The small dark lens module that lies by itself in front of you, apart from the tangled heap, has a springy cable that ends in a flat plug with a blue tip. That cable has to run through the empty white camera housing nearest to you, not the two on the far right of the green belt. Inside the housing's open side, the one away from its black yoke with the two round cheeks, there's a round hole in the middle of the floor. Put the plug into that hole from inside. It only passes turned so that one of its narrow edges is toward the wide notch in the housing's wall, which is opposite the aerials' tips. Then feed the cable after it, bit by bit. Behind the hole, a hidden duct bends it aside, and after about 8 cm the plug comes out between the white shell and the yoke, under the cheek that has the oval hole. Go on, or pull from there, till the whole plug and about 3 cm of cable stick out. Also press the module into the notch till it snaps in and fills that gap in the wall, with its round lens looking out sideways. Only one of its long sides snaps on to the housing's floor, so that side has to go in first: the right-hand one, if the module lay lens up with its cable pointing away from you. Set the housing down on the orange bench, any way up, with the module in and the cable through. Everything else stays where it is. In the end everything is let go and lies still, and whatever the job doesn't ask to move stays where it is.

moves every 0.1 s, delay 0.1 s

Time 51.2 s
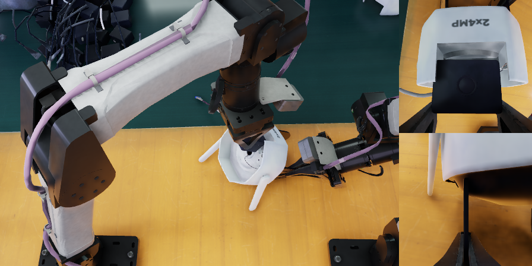C566 R530667298411544487487503599003 L508633305504598479537478410051

L509498499500500496490
L509498499500500496490
L508498499500500496490
L507499500500500496490
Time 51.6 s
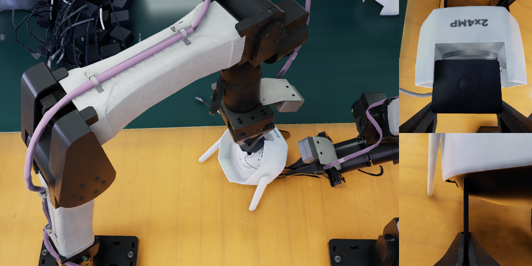C566 R530667298411544487487502599003 L508633305504598478537479410051

L507498500500500496490
L507499501500500497490
L506499501500500497490
L506499501500500497490
L506499501500500497490
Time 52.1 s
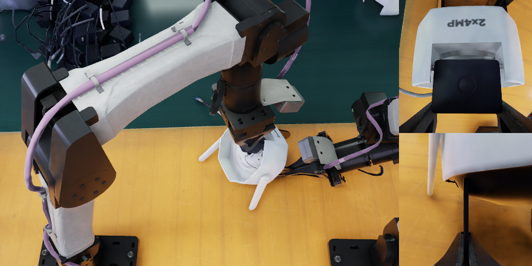C566 R530667298411544487487502599003 L509633305505597478537478410051

L505499502
L505499502
R500500498 L505499502
R500500498 L505499502
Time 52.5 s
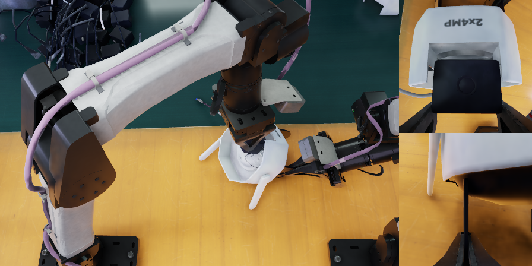C566 R530667298411544488487501599003 L509633305505597477537477410051

R500500498 L504499503
R500500497 L504499503
R500499498 L504499503
R499500497 L504499503
R499500497 L504499502
R499500497 L503499502
R499500497 L503499502
R499500497 L502498502
R499500497 L500496502501499497490
R499499497 L499495502501499496490
R499500497 L497494502501499495490
R499500496 L496493502500498495490
R499499497 L494490501501498494490
R499499497 L495488500501499495490
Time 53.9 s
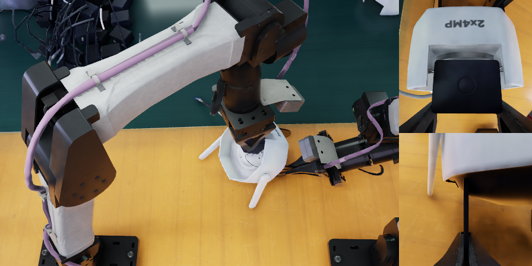C566 R530667299411544488487501599003 L509633305507597476538475411051

R499499497 L495488499502500495490
R499500496 L495489498501500497490
R499500496 L495490498
R499499496 L495491498
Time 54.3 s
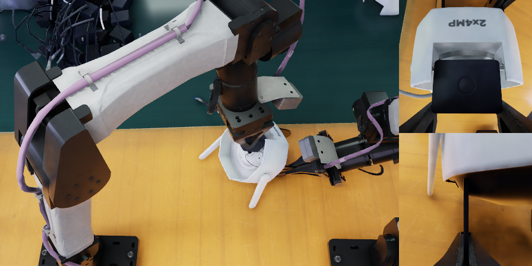C566 R530667299411544488487501599003 L509633305509597477538475411051

R499499496 L495491498
R499500496 L495491498
R499500496 L495491499
R499499496 L496490499
R499499497 L497489500
R499500496 L497488500
R499500496 L498487501
R499499496 L498487501
R499500496 L498489501
R499500496 L492493498
R499499496 L491494498
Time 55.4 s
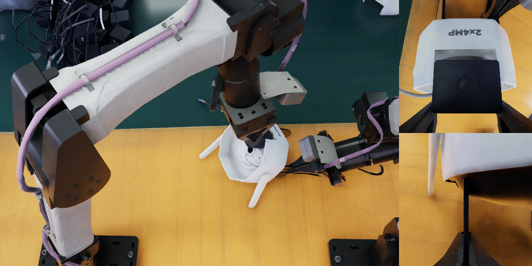C566 R530667299411544488488501599003 L510631306512597478538475411051

R499499496 L491494498
R499500496497499499498 L491494498
R499499496 L491495497
R499499496 L491495497
R499500496 L492495497
R499500496 L492495497
R499499496 L492497497
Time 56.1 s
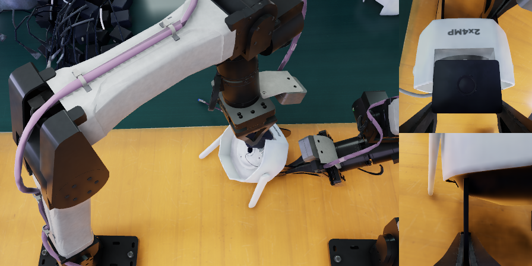C566 R530667299411544488487501599003 L510630306513597478537475411051

R500500496497499499498 L493499497
R500500496497500499498 L491502496499500504490
R501500496497500499498 L490502496499500505490
R501500496496500499498 L490503496498500505490
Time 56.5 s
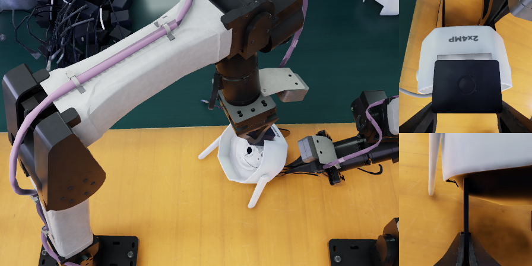C566 R529667299411544488486500599003 L511629307516597479536475410051

R501499496496500499498 L491503496498500505490
R501499497496501499498 L492503497499500504490
R501500497497501499498 L494503497499500503490
R500500497497501500498 L495503498
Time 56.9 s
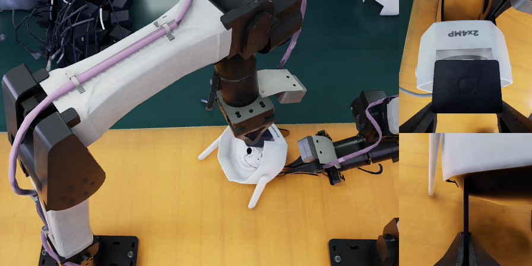C566 R530667299411544487486500599003 L509629306513597478537475411051

R500499497 L498501500
R500499497
R500500497
R500500497
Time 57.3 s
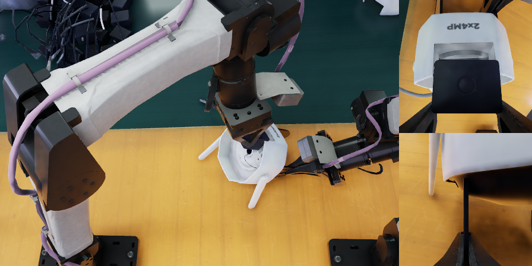C566 R530667298411545487486501599003 L509629305511597478537475411051

R500500498
R500500498
R500500498 L502500501
R500500498 L503501502
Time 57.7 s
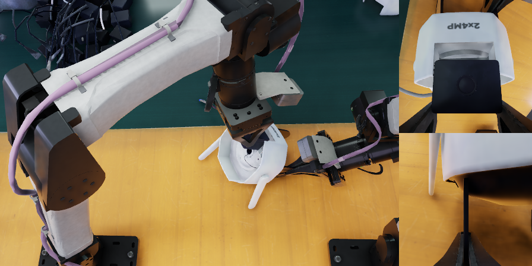C566 R530667298411545487486502599003 L509630305511597478537475411051

L504501502
L505502502
L505503502
L506505502
L507506502
L507507502
L507507502
L507507502
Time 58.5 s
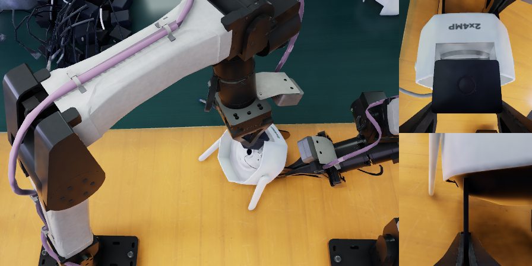C566 R530667298411544487486503599003 L509630306512597478537475411051

L506507502
L506507502
L505507502
L503507501
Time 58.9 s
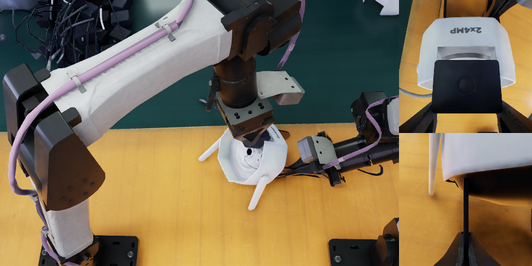C566 R530667298411544487486503599003 L510630306513597479537475410051

L502507500
L501506500
L501505500
L500505499
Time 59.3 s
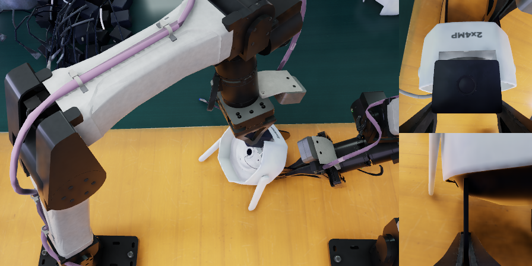C566 R530667297411544486486504599003 L510630306514597479537475410051

L499505499
L499504499
L498504499
L498504499
L500506498
L501509498500499503490
L502511498500499503490
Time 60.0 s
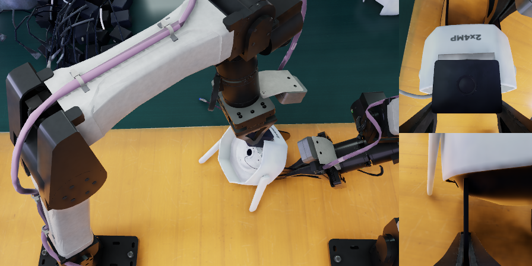C566 R530667297411544486487504599003 L511630307515597479537475410051

L501514497500499504490
L498515497500499504490
L497517496500499504490
L496519495500500504490
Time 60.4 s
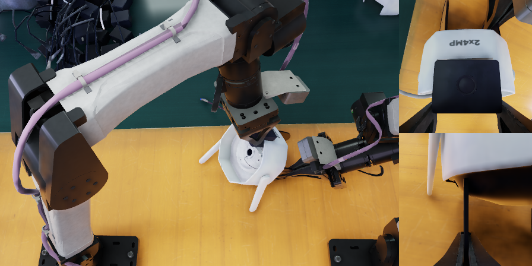C566 R530667297411544486487504599003 L512631307515597480538475411051

L496521494500500504490
L496521494499501505490
L496520495499501506490
L497520495498501506490
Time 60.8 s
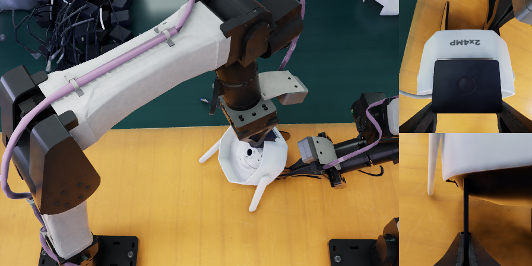C566 R530667297411544486487504599003 L512631306517597481538476411051

L497520495498501506490
L496520495498501506490
L496520495498501506490
L496520495499501506490
L496520495499501506490
L497520495498501506490
L497520495498501506490
L497520495498501506490
L495514496499501506490
L494507497499501506490
L493501498499501506490
L492495499499501506490
L489495498499501505490
L487495497499501504490
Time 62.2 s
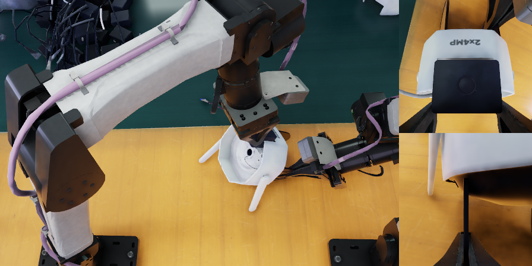C566 R530667297411544486487504599003 L512631306515597480539475411051

L484496496500501504490
L482496495500501504490
L483497495500501504490
L484497494500501504490
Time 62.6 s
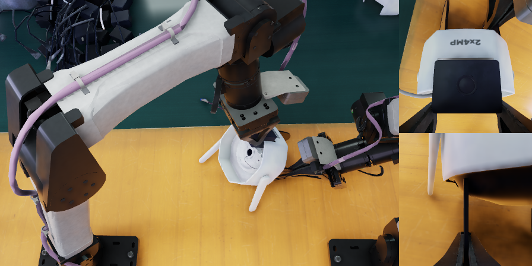C566 R530667297411544486487504599003 L512631306516597480539475411051

L485498494499501504490
L485499495499501505490
L485499495499501505490
L485499495499501505490
L485499495499501505490
L485499495499501505490
L485499495499501505490
L485499495499501505490
L485499495499501505490
L485499495499501505490
L487496496499501505490
L489493498499501505490
L491491499499501505490
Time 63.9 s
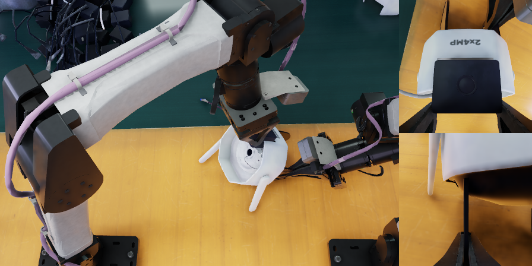C566 R530667297411544486486504599003 L512631306516597480539475411051

L492489500499501505490
L492491499500501504490
L491491499
L489492498
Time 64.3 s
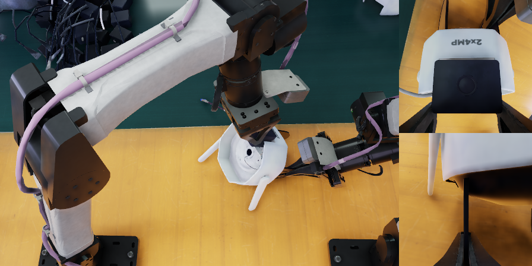C566 R529667298411544487486501599003 L512630307514597479539475411051

L488492498
L488492497
L489492497
L489492497
L489492497
L489492497
L489492497
L489492497
L490493497
